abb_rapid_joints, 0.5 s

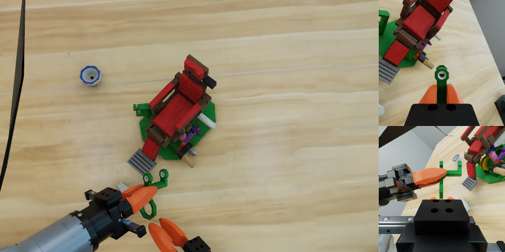R joints 96 111 -41 -39 -52 73, 148 53 172, 73 60 -31, 25 -67 -70, 18. L joints -62 82 -34 -13 7 -50, 209 68 181, 47 -67 -57, -33 -73 59, 12. Camera 138 1 756, 30 -2 -95, -8 -100 0
T_ROB_R: MoveAbsJ [95.6,111.2,-41.4,-39.2,-52.2,72.5], vmax, fine, tool0;
T_ROB_R: g_MoveTo 18.3;
T_ROB_L: MoveAbsJ [-61.9,82.2,-34.4,-13.0,6.8,-50.0], vmax, fine, tool0;
T_ROB_L: g_MoveTo 11.8;

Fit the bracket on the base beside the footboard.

T_ROB_R: MoveAbsJ [95.5,105.3,-40.4,-29.4,-51.2,71.9], vmax, fine, tool0;
T_ROB_R: g_MoveTo 18.8;
T_ROB_L: MoveAbsJ [-60.9,81.3,-35.7,-9.7,5.8,-47.2], vmax, fine, tool0;
T_ROB_L: g_MoveTo 0.0;
